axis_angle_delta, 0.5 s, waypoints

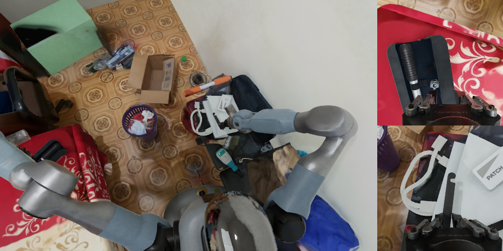R 496 -166 114, 30 17 -94, 39 -92 -4, 18. L 358 738 330, -11 10 -99, -86 -51 4, 33. Camera 116 87 1230, 34 -5 -94, -16 -99 0

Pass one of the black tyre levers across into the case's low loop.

right position: 3.9 16.1 6.2; rotation: 0.71 -0.29 0.64 31.4; gripper: 0.5
left position: 3.3 -19.0 -0.2; rotation: -0.96 -0.27 0.00 25.9; gripper: 3.4
